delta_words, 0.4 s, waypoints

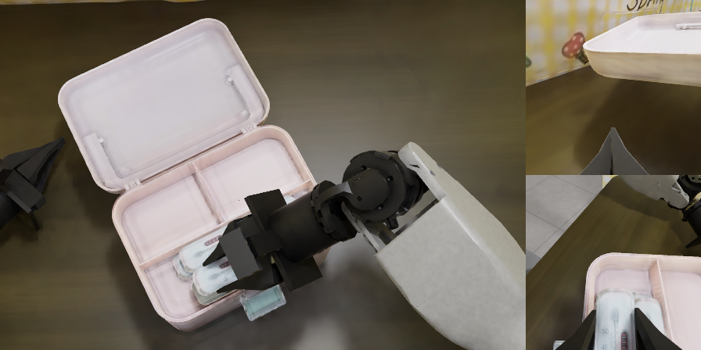R -44 892 152, -76 57 -31, -44 -10 89, 29. L -253 998 329, 65 14 75, 76 -1 -65, 0. Camera 1048, 0 96 28, 100 0 0

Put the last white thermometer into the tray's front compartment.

R down 5 away 1 tipaway 0 open 15 L right 0
